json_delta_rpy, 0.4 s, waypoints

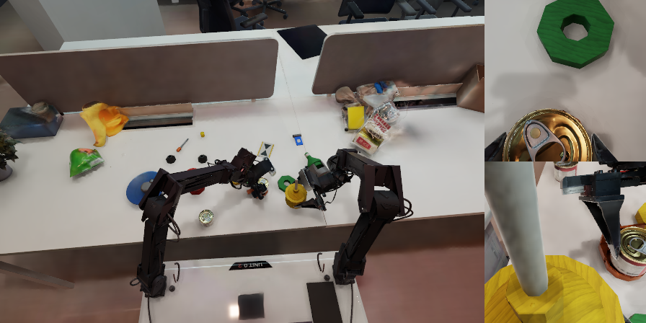R 248 -180 96, -13 87 -48, 99 14 0, 74. L 335 -72 48, 19 -56 -81, -95 -33 0, 54. Camera -153 14 913, 57 -2 -82, -6 -100 -2

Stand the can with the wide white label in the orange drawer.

{"right": {"position": {"x": 0.3, "y": -0.4, "z": 0.0}, "rotation": {"roll": -0.1, "pitch": 0.4, "yaw": 0.4}, "grip": 0.37}, "left": {"position": {"x": -0.6, "y": 2.0, "z": -9.8}, "rotation": {"roll": 1.1, "pitch": 0.5, "yaw": -0.1}, "grip": 0.15}}
